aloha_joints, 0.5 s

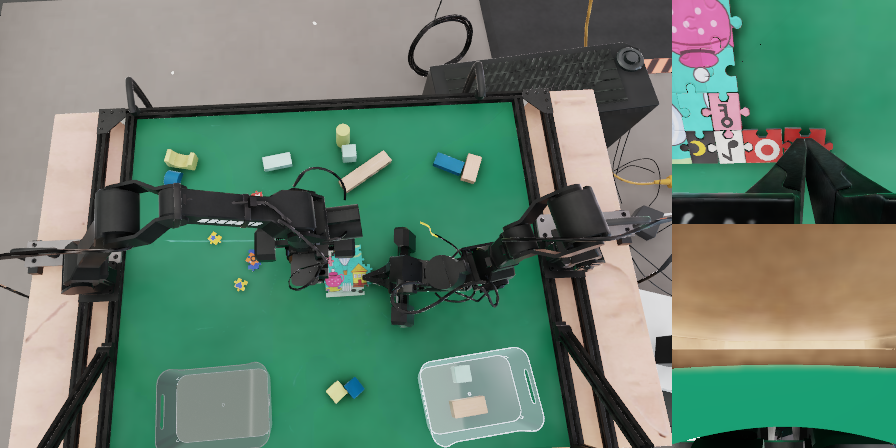R joints 11 116 21 68 15 8, -25 -73 10, 11 90 -43, -99 12 0, 0. L joints 5 127 93 -56 -1 95, 36 46 14, 1 0 -100, 0 100 0, 0. Camera -204 -12 971, 29 0 -96, -5 -100 -1
[0.087, 2.211, 1.621, -0.982, -0.014, 1.650, 0.00, 0.196, 2.030, 0.370, 1.194, 0.267, 0.139, 0.00]

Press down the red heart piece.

[0.087, 2.200, 1.664, -1.045, -0.014, 1.650, 0.44, 0.196, 2.032, 0.366, 1.176, 0.266, 0.137, 0.00]
